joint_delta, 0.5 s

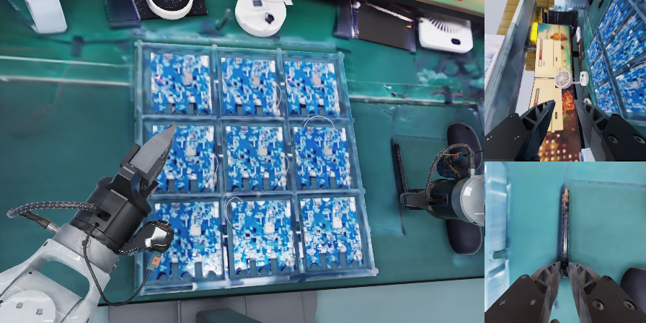R joints 52 -19 -95 -127 125 18 -34, 277 -316 15, 21 0 -98, 1 -100 0, 14. L joints 153 -41 -114 -137 48 -12 9, 335 178 211, 83 -55 -11, -10 4 -99, 33. Camera 158 199 717, 27 -22 -94, -6 -97 22

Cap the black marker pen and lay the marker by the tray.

R510500488498494494503516 L500500500500500500500501
